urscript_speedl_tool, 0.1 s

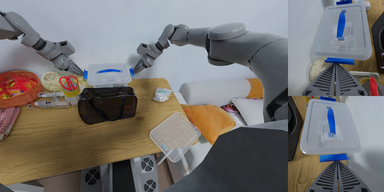R 0 495 682, -53 85 7, -17 -19 97, 0. L -322 492 592, 41 85 32, 37 17 -91, 0. Base. Head -15 49. Camera 633, 10 73 67, 99 -14 0

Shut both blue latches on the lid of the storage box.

speedl(in_tool([0.025, 0.001, -0.027, 0.01, 0.00, -0.03]), a=5) # right
rq_move(255) # right
speedl(in_tool([0.025, -0.006, -0.029, 0.00, 0.00, 0.00]), a=5) # left
rq_move(255) # left
set_base([0.000, 0.000, 0.00])
set_head([0.00, 0.00])
